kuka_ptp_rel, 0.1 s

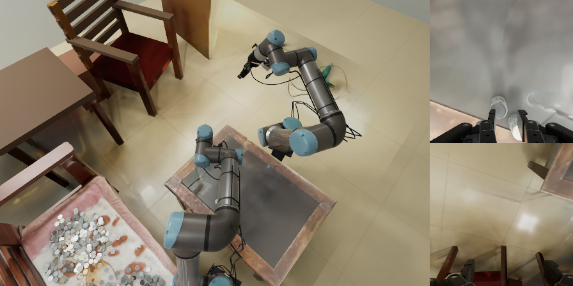R joints 46 -126 111 -96 -70 -42, 380 -533 428, 48 1 -88, -3 100 -1, 88. L joints 22 -65 88 -113 -90 -74, 364 -69 149, 0 0 -100, -11 99 0, 32. Camera 51 436 1373, 23 -44 -87, -89 -46 0

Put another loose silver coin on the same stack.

L: PTP_REL {A1 2.24, A2 -1.95, A3 2.39, A4 -0.64, A5 -0.06, A6 3.18}
L: GRIP(31.5)
